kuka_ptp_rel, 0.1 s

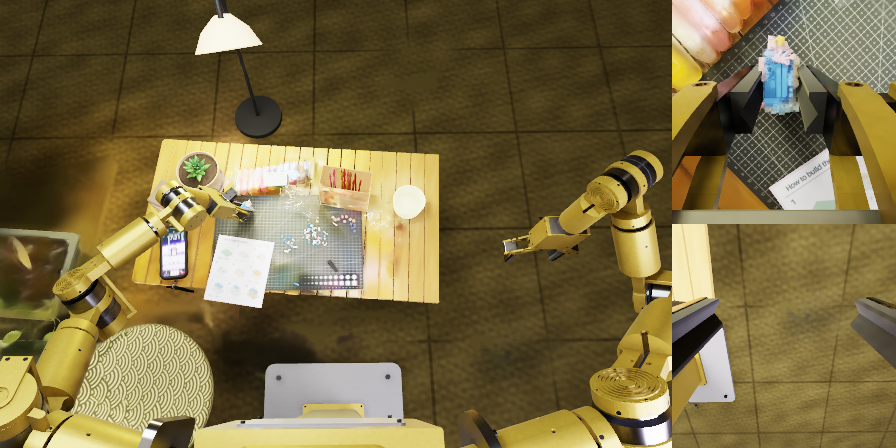R joints -62 36 95 -111 65 135 34, 378 -478 265, -1 -1 -100, 0 -100 1, 91. L joints 37 71 -26 -53 -54 58 -1, 597 258 49, 26 -25 -93, -69 -72 0, 25. Camera 71 -33 1379, 34 1 -94, -1 -100 -2

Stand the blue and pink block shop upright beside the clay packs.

L: PTP_REL {A1 -0.03, A2 0.14, A3 0.03, A4 0.31, A5 -0.04, A6 -0.14, A7 0.15}
L: GRIP(0.0)
